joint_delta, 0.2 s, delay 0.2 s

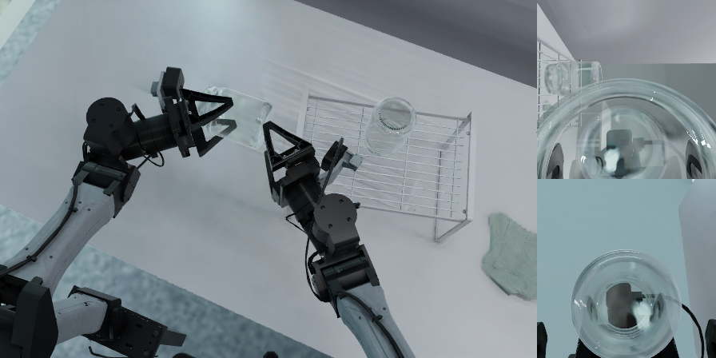R joints 42 93 63 29 -10 90, 362 87 317, 61 79 -3, -3 -2 -100, 97. L joints 5 77 46 30 55 -90, 382 176 315, 64 -77 -1, 2 1 100, 75. Camera 64 -31 1069, 30 13 -94, 38 -92 0

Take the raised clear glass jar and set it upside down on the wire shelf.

R515559566491515501501 L500500500500500500479
